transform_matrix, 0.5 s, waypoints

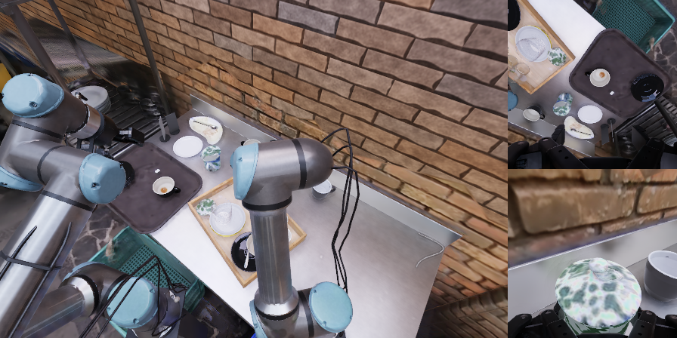R 581 -226 57, 30 -78 -55, -93 -36 1, 79. L 370 317 432, 49 -2 -87, 1 100 -2, 88. Camera -129 -56 958, 62 1 -79, 2 -100 1
right matrix: 0.204 -0.931 0.302 0.581 -0.510 -0.365 -0.779 -0.226 0.835 0.005 -0.550 0.057; gripper: 0.079
left matrix: -0.874 0.007 0.486 0.370 -0.003 1.000 -0.020 0.317 -0.487 -0.019 -0.873 0.432; gripper: 0.088

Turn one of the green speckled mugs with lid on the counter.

right matrix: 0.200 -0.931 0.306 0.579 -0.509 -0.365 -0.779 -0.223 0.837 0.000 -0.547 0.071; gripper: 0.039
